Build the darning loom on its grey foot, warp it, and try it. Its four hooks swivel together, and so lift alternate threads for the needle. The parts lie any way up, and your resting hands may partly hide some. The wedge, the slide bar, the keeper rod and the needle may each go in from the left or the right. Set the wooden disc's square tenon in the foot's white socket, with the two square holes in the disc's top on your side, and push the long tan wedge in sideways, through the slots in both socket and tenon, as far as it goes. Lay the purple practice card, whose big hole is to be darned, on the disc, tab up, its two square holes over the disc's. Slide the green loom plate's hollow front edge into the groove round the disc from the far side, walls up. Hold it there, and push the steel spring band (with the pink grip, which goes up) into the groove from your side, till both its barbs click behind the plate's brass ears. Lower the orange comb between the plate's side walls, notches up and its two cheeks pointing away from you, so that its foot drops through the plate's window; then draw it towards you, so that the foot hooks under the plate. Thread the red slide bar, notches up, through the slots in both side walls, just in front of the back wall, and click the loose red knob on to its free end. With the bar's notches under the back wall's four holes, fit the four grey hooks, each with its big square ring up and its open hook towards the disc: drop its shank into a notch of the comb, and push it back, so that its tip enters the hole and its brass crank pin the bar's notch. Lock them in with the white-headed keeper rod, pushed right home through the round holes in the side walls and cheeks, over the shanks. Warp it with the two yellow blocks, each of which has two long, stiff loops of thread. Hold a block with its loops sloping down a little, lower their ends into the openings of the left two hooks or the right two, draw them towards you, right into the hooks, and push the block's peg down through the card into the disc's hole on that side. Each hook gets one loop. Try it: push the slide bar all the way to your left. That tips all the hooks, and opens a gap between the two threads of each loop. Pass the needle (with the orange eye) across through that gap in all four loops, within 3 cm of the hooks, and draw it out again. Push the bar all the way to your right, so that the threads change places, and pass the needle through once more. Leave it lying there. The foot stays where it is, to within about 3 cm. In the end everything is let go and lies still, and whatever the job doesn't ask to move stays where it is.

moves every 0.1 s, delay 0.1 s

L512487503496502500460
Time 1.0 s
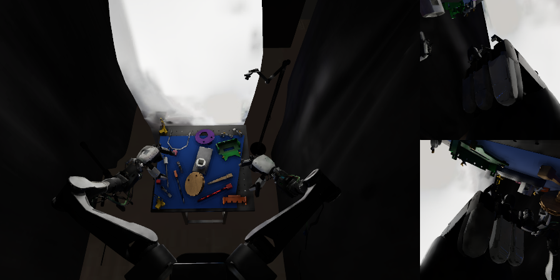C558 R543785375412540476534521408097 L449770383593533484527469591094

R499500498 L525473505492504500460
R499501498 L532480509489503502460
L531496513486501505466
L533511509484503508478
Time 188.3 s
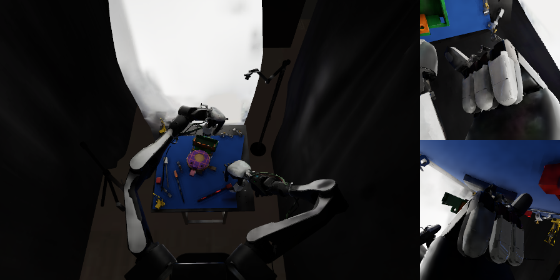C558 R521791366427559466542500409037 L501760419527578444576518562015

R500518499498500500500
R499514499
R500511500
R500508500
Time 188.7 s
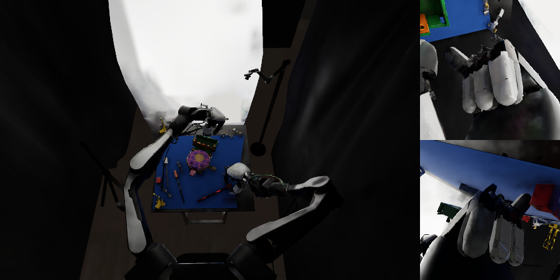C558 R521797366427558465542498409037 L501760419527578444576518562015

R501506500
R501503500
R501502501
R501502501500500500465
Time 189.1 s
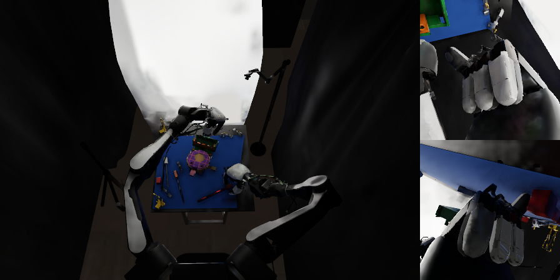C558 R521798366426558465542498409037 L501760419527578444576518562015

R501501501500500500465
R502501501500500499481
R502501500500500499486
R501500500501500500486
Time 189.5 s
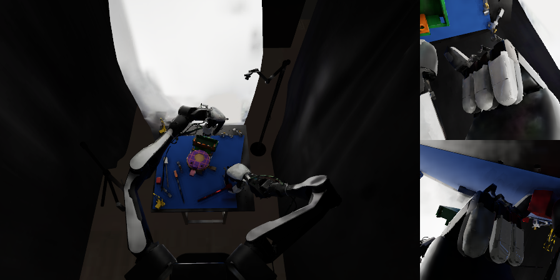C558 R521798366426557465542498409018 L501760419527578444576518562015

R501500500501500500486
R499492499
R498482498
R499476499
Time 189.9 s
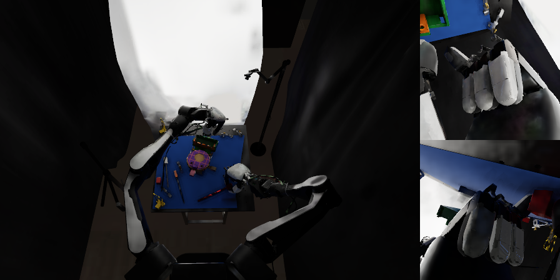C558 R522797365427559464542497409018 L501760419527578444576518562015

R499473501
R500482502
R501491502
R500496501
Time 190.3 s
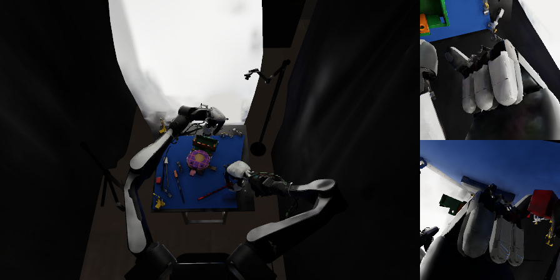C558 R522790366427559465542498409018 L501760419527578444576518562015

R499497500
R498497500
R498497501
R499498501
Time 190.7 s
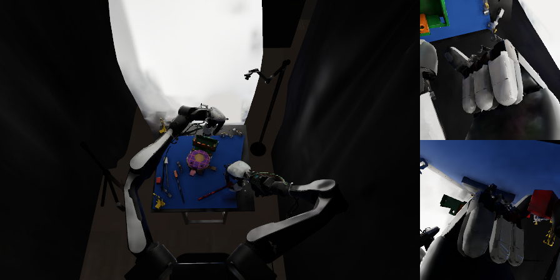C558 R522790366427559465542498409018 L501760419527578444576518562015

hold
hold
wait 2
R506488506499504500490 L496496501500500496500
R513475512499507500490 L493492502499501492500
